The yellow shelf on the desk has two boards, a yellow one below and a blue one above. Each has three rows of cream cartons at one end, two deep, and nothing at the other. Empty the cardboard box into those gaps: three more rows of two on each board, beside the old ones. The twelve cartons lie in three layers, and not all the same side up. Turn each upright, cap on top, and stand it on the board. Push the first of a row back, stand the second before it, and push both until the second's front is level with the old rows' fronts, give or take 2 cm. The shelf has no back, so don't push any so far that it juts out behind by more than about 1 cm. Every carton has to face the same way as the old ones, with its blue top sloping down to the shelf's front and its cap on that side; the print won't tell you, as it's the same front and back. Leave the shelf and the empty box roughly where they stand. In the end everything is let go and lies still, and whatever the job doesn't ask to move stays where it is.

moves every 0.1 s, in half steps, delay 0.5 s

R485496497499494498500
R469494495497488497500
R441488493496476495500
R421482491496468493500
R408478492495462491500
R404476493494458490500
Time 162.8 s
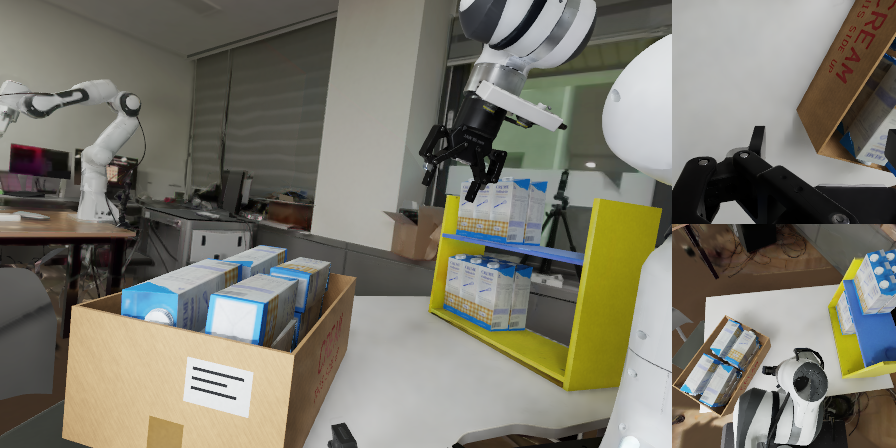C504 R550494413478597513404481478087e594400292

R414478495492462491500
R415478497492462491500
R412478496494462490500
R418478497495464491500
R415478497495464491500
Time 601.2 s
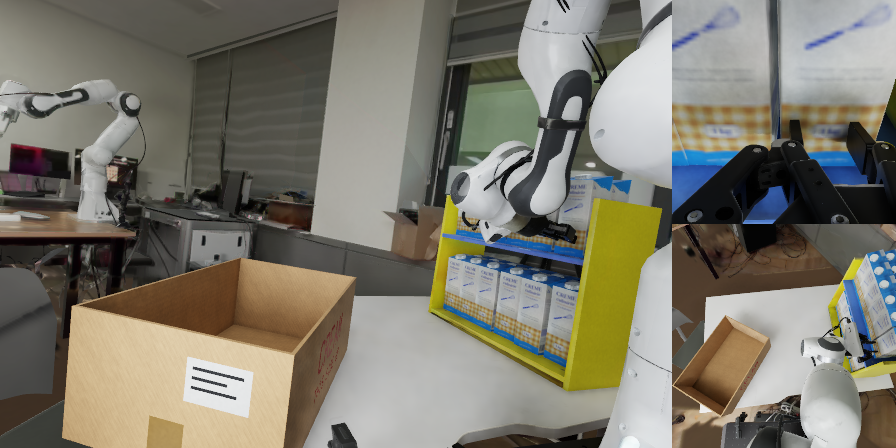C504 R645506472590523536537502407039e579406365

R503496495498500494500
R476490484498500494500
R450482472498500494500
R439478466498500494500
R423468460498502494500
R418462460497506497500
R415458460497508497500
R435462464497506497500
R439462479497510497500
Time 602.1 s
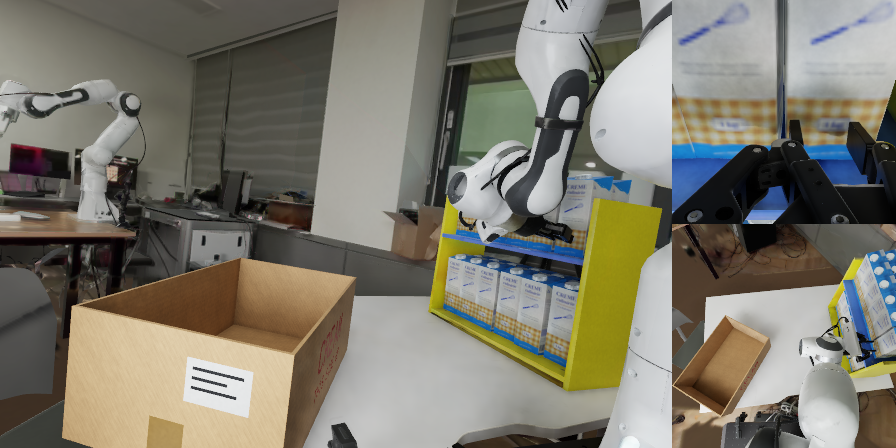C504 R642506472590523537538501407039e578406364

R440462491496514498500
R431460506496518501500
R444464512494514500500
R442466521496516501540
R443470526496518501540
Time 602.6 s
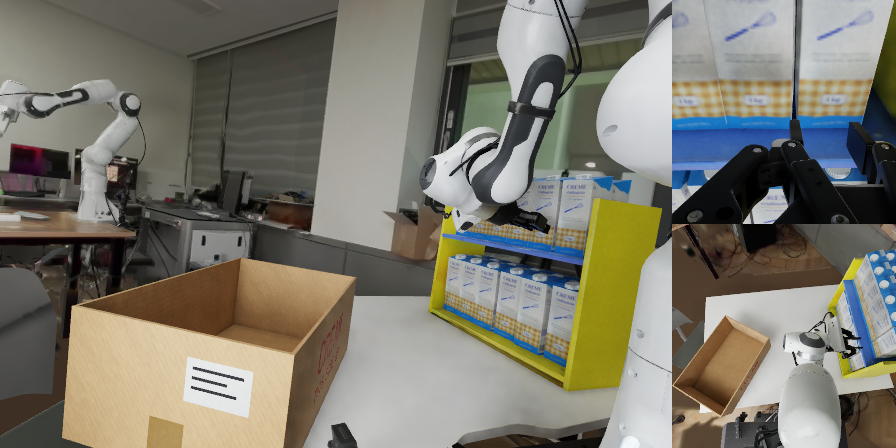C504 R626502469590524535536502407039e574404360

R437472531496522501540
R445478529496518498536
R451484529495518497527
R460488524495516497517
R466490522495516497508
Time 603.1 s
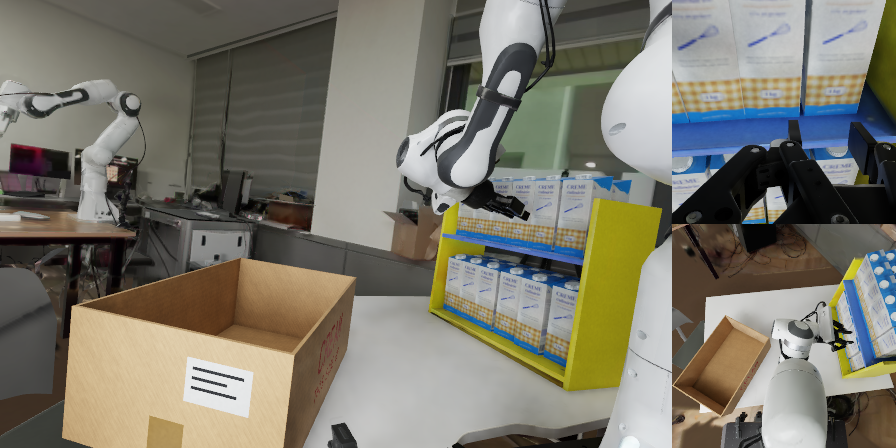C504 R613495471591530528528502404046e571404359

R470490518496514495500
R478492514496512495500
R482494510496512495500
R484494506496510495500
R485494505496510495500
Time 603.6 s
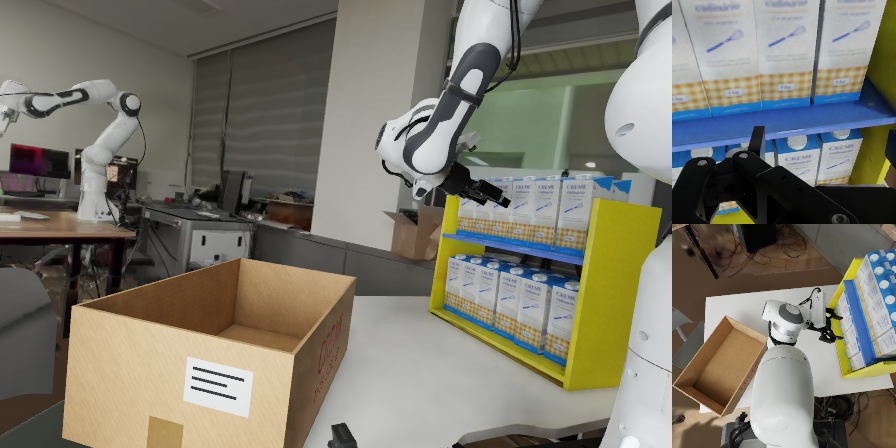C504 R603491476592534520520502402088e568407363

R486494502496510495500
R486494502496510495500
R490496501496510493500
R496500498496508493500
R499502496496506493500
